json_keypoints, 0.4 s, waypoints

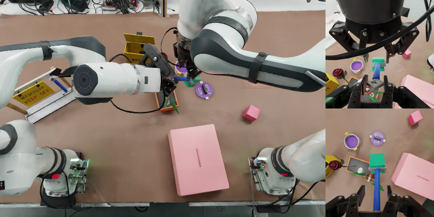R 296 -63 417, 0 -1 -100, -84 -54 0, 48. L 264 -12 416, 39 -60 -70, -84 -55 0, 36. Camera -77 22 1045, 34 0 -94, -1 -100 0
{"right": {"points": [296.0, -62.5, 537.0, 324.4, -44.7, 416.9, 267.6, -81.6, 417.1]}, "left": {"points": [217.2, 59.8, 500.6, 240.7, -26.9, 416.4, 287.3, 3.3, 416.5]}}

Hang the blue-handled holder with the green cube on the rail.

{"right": {"points": [337.0, -108.4, 525.2, 361.6, -86.1, 405.0, 313.0, -133.0, 405.4]}, "left": {"points": [241.5, 103.7, 548.7, 282.5, 43.6, 452.7, 297.3, 57.1, 452.7]}}
